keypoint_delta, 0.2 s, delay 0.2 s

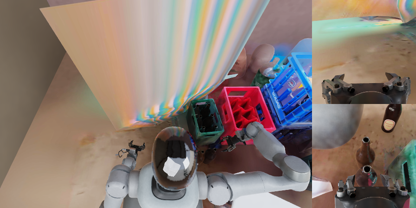R 480 1274 415, -47 88 -9, -18 0 98, 60. L -144 1487 536, 14 60 79, 98 2 -19, 97. Camera 1592, 0 85 53, 100 0 0

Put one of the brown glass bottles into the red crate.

R483534498498499505500499496
